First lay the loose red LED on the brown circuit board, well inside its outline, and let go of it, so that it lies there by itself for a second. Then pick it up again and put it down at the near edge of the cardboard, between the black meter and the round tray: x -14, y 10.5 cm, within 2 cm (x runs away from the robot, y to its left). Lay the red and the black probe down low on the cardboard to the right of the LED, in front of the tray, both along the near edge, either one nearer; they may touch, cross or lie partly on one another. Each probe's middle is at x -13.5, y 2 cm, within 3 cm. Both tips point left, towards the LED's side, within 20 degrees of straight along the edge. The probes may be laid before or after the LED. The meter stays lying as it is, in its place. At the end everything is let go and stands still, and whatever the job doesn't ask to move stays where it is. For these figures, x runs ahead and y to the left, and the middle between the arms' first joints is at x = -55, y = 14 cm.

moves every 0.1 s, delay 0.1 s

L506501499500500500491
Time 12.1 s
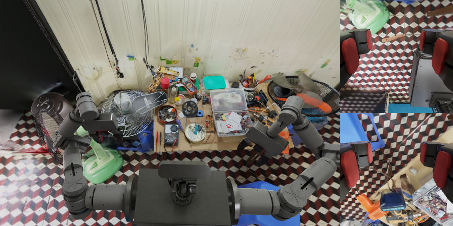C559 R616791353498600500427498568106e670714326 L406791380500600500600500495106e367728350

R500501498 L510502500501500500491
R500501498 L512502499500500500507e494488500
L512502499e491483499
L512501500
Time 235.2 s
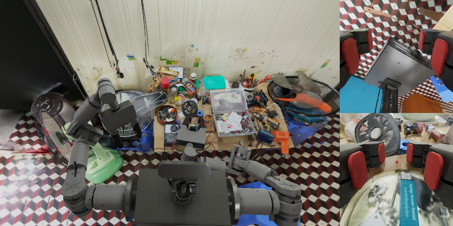C559 R544817432522542588597495478048e587766325 L437786377508598484588500547106e385717360

R500499498499504500512
R500500497499505501505
R500500498500504501500
R499500499500501500514
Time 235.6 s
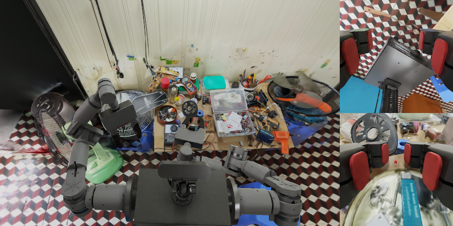C559 R544817432527542586596496472050e582764324 L437786377508598484588500547106e385717360

R500502499
R500502499500501500508e498503495
R500502499500501500505e497503494
R499503499
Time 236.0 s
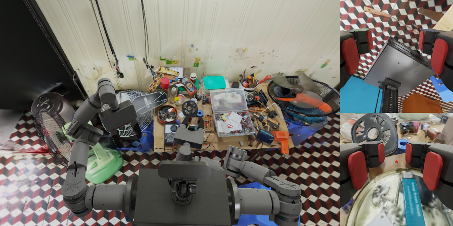C559 R544817432528542586596496472052e581765323 L437786377508598484588500547106e385717360

R500502499500500500510
R500502499
R501504499500501501506
R500503499
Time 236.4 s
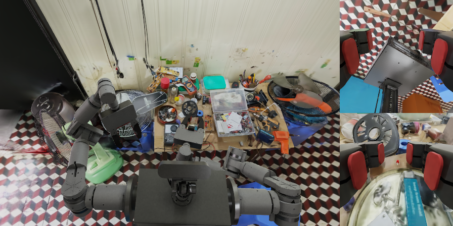C559 R543817432527542587596496472055e581765323 L437786377508598484588500547106e385717360

R500503499
R500500500500500500511
R500500500500500500500
R502506498
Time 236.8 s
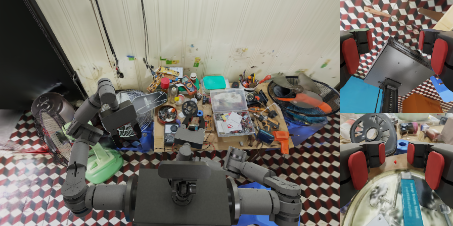C559 R544817432527541587596496472047e581765322 L437786377508598484588500547106e385717360

R501503499500501500517
hold
R500501499500500500505
hold
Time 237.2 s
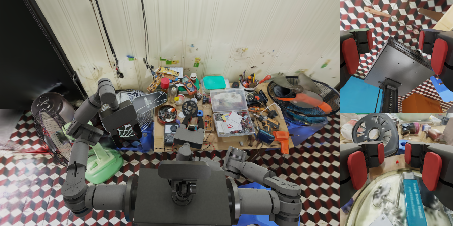C559 R543817432527541587596496472054e581765322 L437786377508598484588500547106e385717360

hold
hold
hold
hold
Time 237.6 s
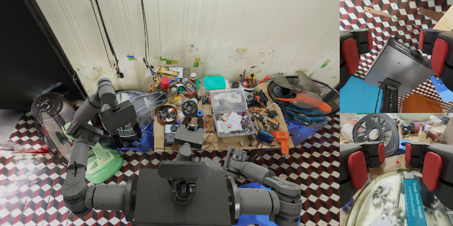C559 R543817432527541587596496472054e581765322 L437786377508598484588500547106e385717360

hold
hold
hold
hold
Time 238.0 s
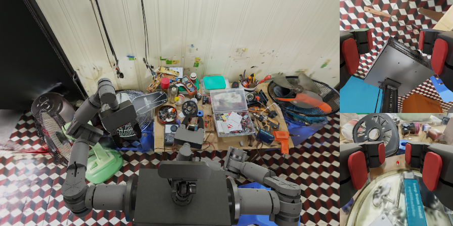C559 R543817432527541587596496472054e581765322 L437786377508598484588500547106e385717360

hold
hold
hold
hold
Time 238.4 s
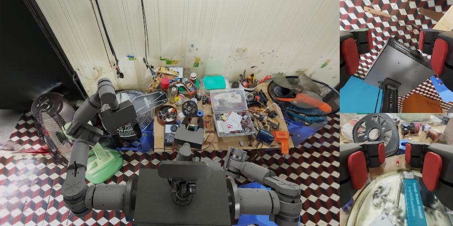C559 R543817432527541587596496472054e581765322 L437786377508598484588500547106e385717360

hold
hold
hold
hold
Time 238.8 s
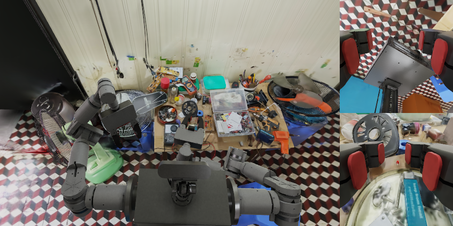C559 R543817432527541587596496472055e581765322 L437786377508598484588500547106e385717360

hold
hold
hold
hold
